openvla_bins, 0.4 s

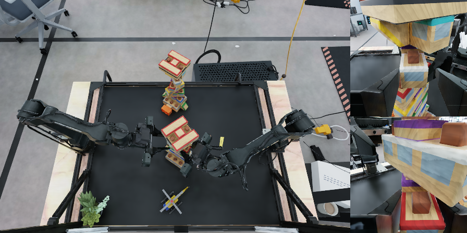R 24 120 843, -81 -44 39, 57 -75 34, 31. L -31 100 799, 98 8 16, -1 91 -41, 45. Camera 1010, 0 -41 -91

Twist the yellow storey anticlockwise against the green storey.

128 128 128 128 128 128 0 116 127 130 129 130 134 145
